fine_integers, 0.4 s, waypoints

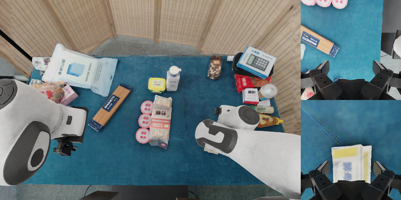R 415 -316 22, -1 0 -100, -9 -100 0, 85. L 326 246 300, -2 -1 -100, -100 -2 2, 85. Camera 243 -10 879, 36 3 -93, 7 -100 0
41531,-31552,2191,31369,-1389,-82,8491,32581,24620,30023,22309,-21883,-111,8491

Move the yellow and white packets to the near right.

41880,-31689,1533,31448,-1209,-106,8491,32580,24620,30022,22309,-21883,-112,8490
